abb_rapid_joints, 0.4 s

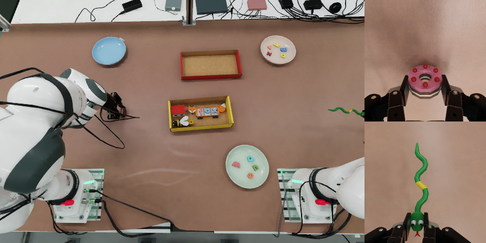R joints 34 -77 -88 -141 -54 104 -90, 290 -782 138, 13 45 -88, 98 -22 4, 23. L joints 86 -26 -112 -152 -81 141 -46, 359 354 31, 0 -28 -96, 100 -2 0, 47. Camera -12 26 938, 33 2 -94, -1 -100 -2
T_ROB_R: MoveAbsJ [33.9,-77.4,-88.2,-140.9,-53.9,103.7,-89.6], vmax, fine, tool0;
T_ROB_R: g_MoveTo 23.5;
T_ROB_L: MoveAbsJ [85.6,-25.8,-112.4,-152.0,-81.2,140.8,-46.2], vmax, fine, tool0;
T_ROB_L: g_MoveTo 47.2;

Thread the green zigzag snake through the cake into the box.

T_ROB_R: MoveAbsJ [54.7,-74.0,-90.0,-136.5,-52.6,109.7,-78.5], vmax, fine, tool0;
T_ROB_R: g_MoveTo 0.4;
T_ROB_L: g_MoveTo 7.6;
